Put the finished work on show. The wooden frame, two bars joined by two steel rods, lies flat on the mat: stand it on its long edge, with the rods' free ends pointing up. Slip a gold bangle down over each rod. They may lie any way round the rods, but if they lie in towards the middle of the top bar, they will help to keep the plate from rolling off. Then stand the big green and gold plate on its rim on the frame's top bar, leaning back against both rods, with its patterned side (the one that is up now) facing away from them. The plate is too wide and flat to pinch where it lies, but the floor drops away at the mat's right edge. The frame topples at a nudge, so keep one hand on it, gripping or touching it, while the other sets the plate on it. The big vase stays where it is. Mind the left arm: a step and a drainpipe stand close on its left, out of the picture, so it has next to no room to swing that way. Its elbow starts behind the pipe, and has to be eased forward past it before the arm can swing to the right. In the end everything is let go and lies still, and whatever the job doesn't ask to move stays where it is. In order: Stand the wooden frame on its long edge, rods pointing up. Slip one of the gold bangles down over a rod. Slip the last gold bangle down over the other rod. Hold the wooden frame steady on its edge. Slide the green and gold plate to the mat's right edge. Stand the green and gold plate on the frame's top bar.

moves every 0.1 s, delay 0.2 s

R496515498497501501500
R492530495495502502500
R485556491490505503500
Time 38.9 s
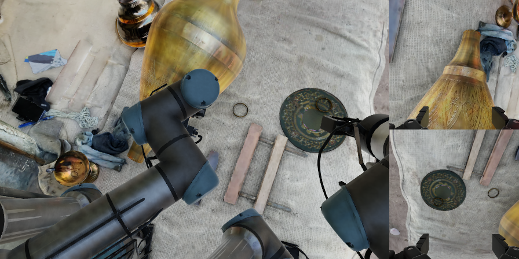C572 R580650300509587549401501517088 L475693327471593525409466521087

R479578488486506504500
R475595485483508504492
R472606483481509505492
R470613481479509505492
R469616481479509506490
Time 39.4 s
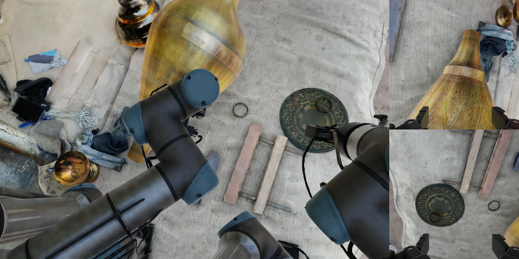C572 R574671298508592537403499522088 L475693327471593525409466521087

R468618480479509506500
R468618480479510506500
R468617480479510505500
R469615480479509505500
R474608483483507504500
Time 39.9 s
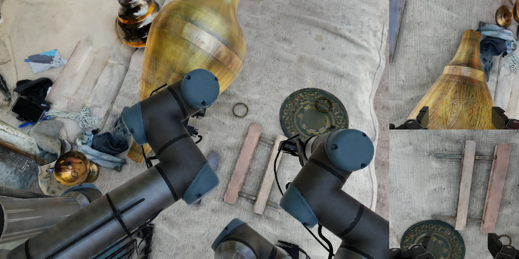C572 R565706292504599516405498532077 L475693327471593525409466521087

R480602486487506503500
R486587490491504502500
R492573494495502501500
R495550496497501501500
R497531497
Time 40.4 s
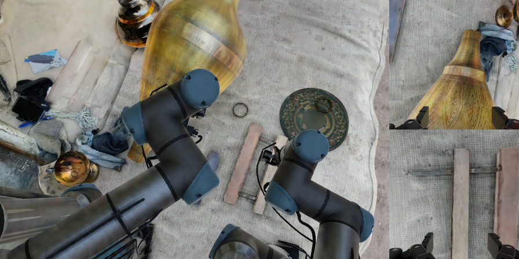C572 R559736289500600501408500539077 L475693327471593525409466521087

R499517498
R499508499
R500504500
R500502500
hold
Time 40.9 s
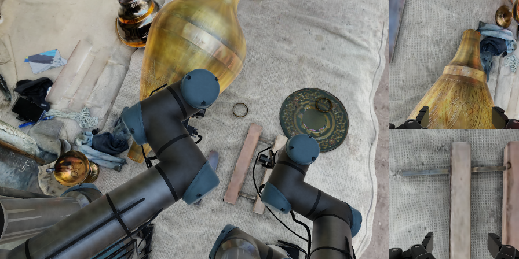C572 R558744288500600499408500539077 L475693327471593525409466521087

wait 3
R500508500
R500516501
R500524501
R500529501
R500530501
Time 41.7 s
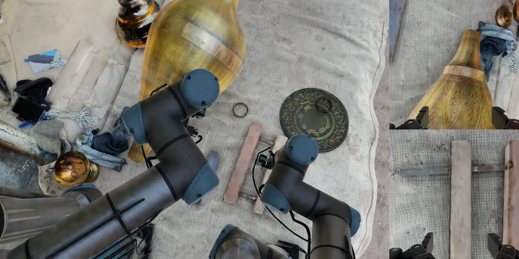C572 R558747288500600499408500539077 L475693327471593525409466521087

R500530501
R500522501
R499515501
R499508501500500500460
R499504500500500500460
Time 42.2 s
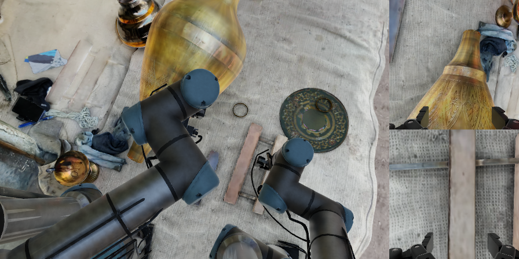C572 R558755289500600499408500539077 L475693327471593525409466521087

R500502500500500500460
hold
R500501500500500500460
R500500500500500500460
R500500500500500500460
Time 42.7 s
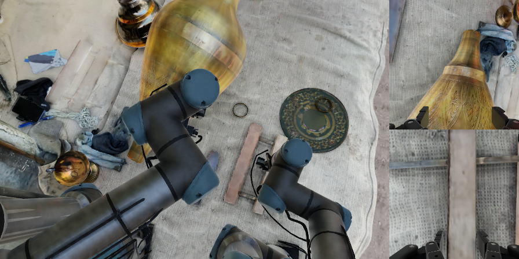C572 R558756289500600499408500539040 L475693327471593525409466521087

R500500500500500500460
R501486500499503498460
R502471500499505497490
R506461501495518492490
R510454502492529487490
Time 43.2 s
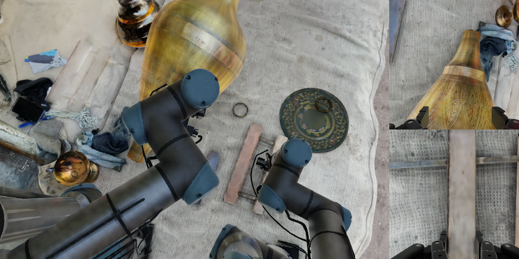C572 R558755288500600499408501540040 L475693327471593525409466521087

R513454501487539481490
R515454501483545477490
R516455501478547475490
R516455501473547474490
R515456500468545475490
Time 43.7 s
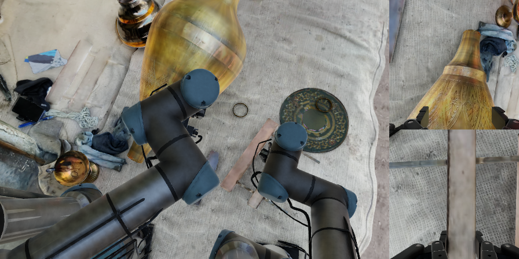C572 R561742288513598483429521568040 L475693327471593525409466521087

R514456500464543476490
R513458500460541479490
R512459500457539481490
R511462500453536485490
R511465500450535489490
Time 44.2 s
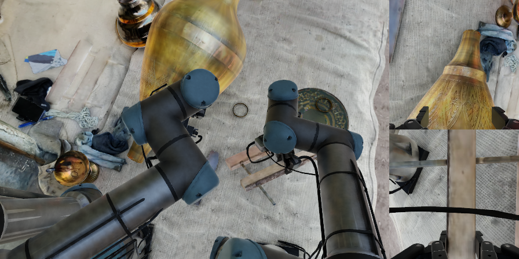C572 R566730288516580442474560575040 L475693327471593525409466521087

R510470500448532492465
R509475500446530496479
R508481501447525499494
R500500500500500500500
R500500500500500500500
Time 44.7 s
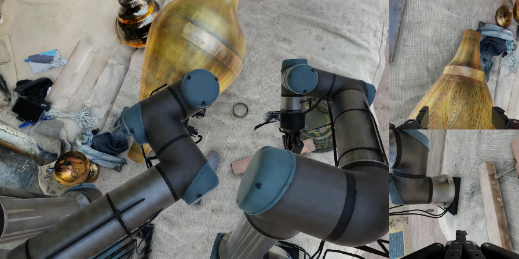C572 R568721288495538407500593538000 L475693327471593525409466521087

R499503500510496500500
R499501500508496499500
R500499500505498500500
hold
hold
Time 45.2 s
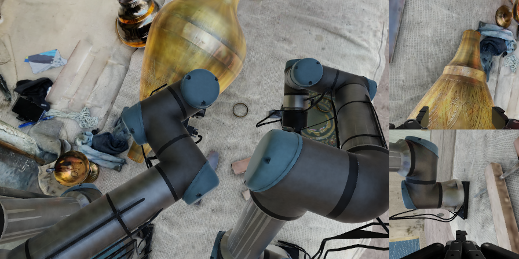C572 R568722288494537407501593537000 L475693327471593525409466521087

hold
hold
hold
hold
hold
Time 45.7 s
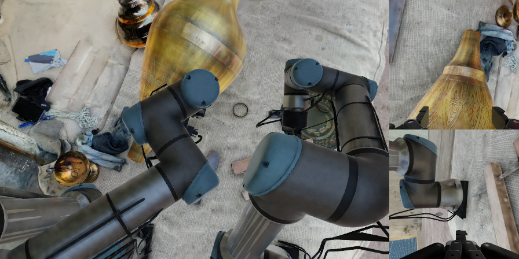C572 R568722288495538408500593538000 L475693327471593525409466521087

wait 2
R500504498506498500540
R501507497513497501540
R501513493525494502540
R502517491535492504540
R503521489544490505540
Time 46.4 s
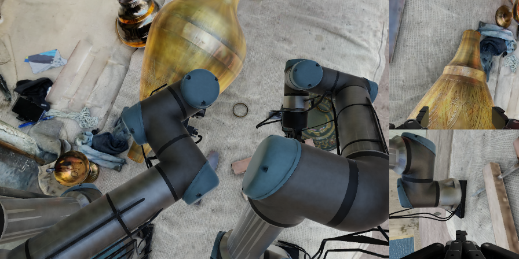C572 R568722287496544410499590544011 L475693327471593525409466521087

R503523488549488505540
R503524487553487505540
R503524487554487505540
R503524488555487505531
R503524488555487505519
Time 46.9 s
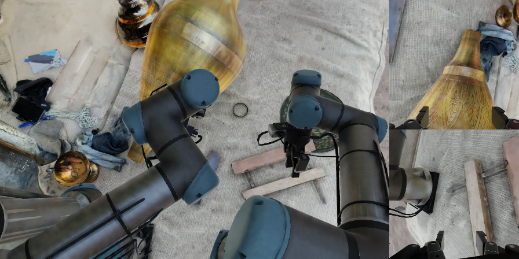C572 R569729283501581441489559580061 L475693327471593525409466521087

R503528489553487504505
R502531490550488504500
R502535493537491502500
R501537496525494501500
R501529499514496500500
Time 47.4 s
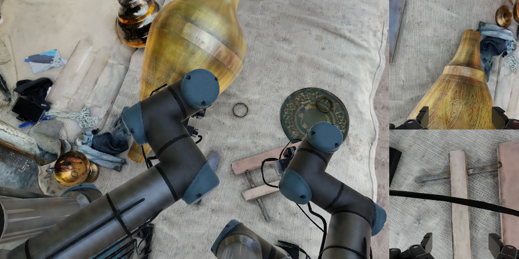C572 R570737279500600492476508597080 L475693327471593525409466521087

R500520500507498500500
R500512500503499500500
R499506500
R499503500
hold
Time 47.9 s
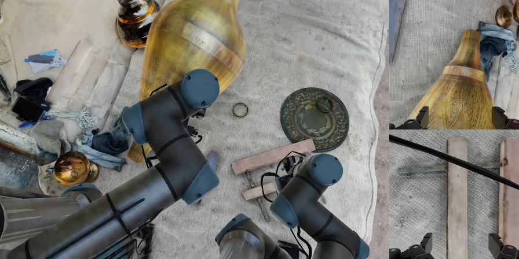C572 R570744279501600504473497596080 L475693327471593525409466521087

hold
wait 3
R500508500
R500517499499499500500
R500525498498499500500
R500530498497499500500
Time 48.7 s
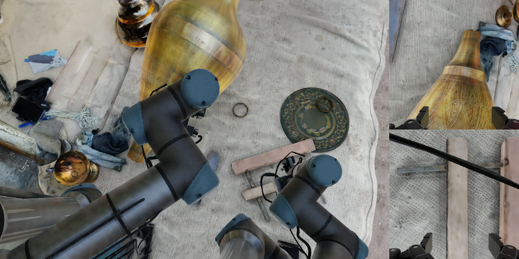C572 R570745279500600504473496596080 L475693327471593525409466521087

R500531497496499500500
R500531498496499500500
R500523498
R500516499
R500509499499500500460
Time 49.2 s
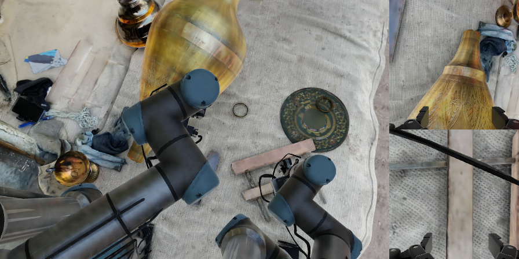C572 R570754278500600501472499596080 L475693327471593525409466521087

R500505499500500500460
R500502499500500500460
hold
R501500500500500500460
R501500500500500500460
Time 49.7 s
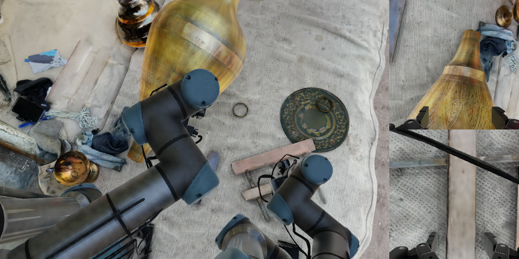C572 R570757278500600500471500596054 L475693327471593525409466521087

R501500500500500500460
R501500500500500500460
R501484501498502499460
R501469502496503499490
R501451508484510496490
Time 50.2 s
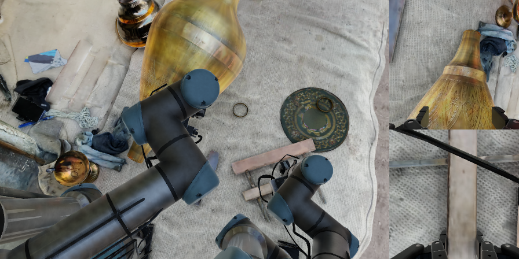C572 R570757278500600500471500596040 L475693327471593525409466521087

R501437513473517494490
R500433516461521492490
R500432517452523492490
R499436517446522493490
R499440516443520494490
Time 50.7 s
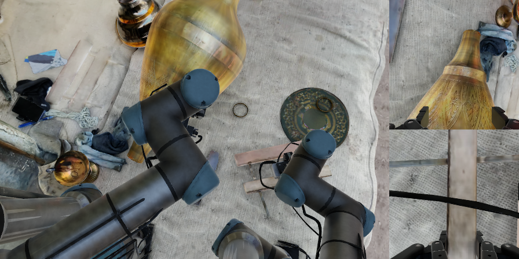C572 R570741281501597475486525596040 L475693327471593525409466521087

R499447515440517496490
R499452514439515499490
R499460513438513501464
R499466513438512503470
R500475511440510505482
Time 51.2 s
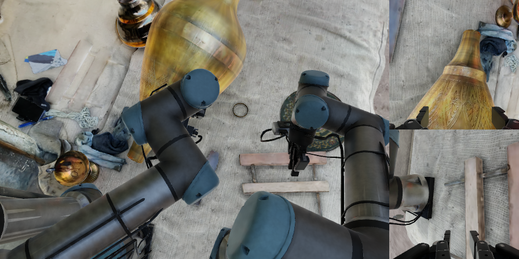C572 R570726285492564424504576564018 L475693327471593525409466521087

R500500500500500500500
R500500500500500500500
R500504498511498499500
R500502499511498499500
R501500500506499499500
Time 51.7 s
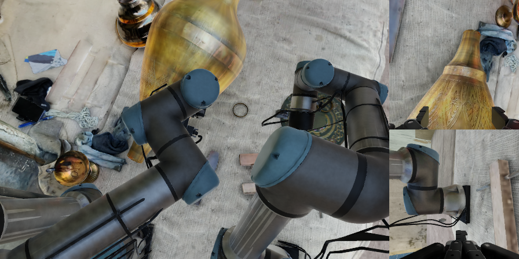C572 R570722286486538408504593537000 L475693327471593525409466521087

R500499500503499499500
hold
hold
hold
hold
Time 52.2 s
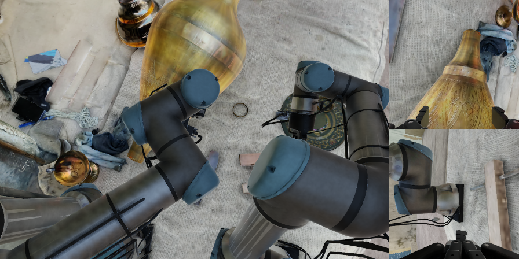C572 R570722286487542410505591542000 L475693327471593525409466521087

hold
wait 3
R501505497508500500540
R501509494517499499540
R502516490531497498540
R502521486542496497540
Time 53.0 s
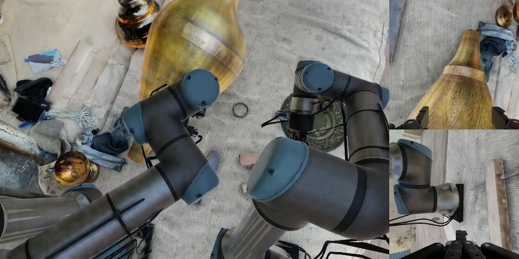C572 R570722286488545412505589545000 L475693327471593525409466521087

R503525483551495497540
R503527482557494496540
R503529482561493496540
R503529482563493495539
R503531483561493495532
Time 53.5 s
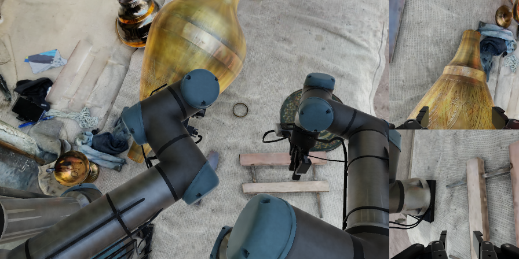C572 R570729281493582443505558582048 L475693327471593525409466521087

R503534483559493494519
R502538488545495495505
R502542492531496496500
R501533497518498497500
R501523499510499498500
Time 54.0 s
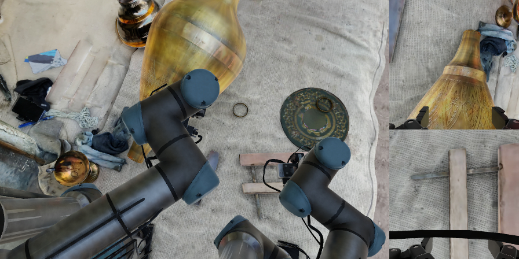C572 R571739275499600497501503600079 L475693327471593525409466521087

R500513499505499499500
R500507500
R500504500
hold
hold
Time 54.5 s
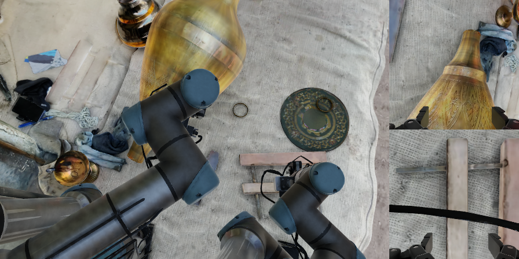C572 R571745275501600505500495600079 L475693327471593525409466521087

hold
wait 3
R500507499498500500500
R500515498497501501500
R500522498496501501500
R500528497496501501500
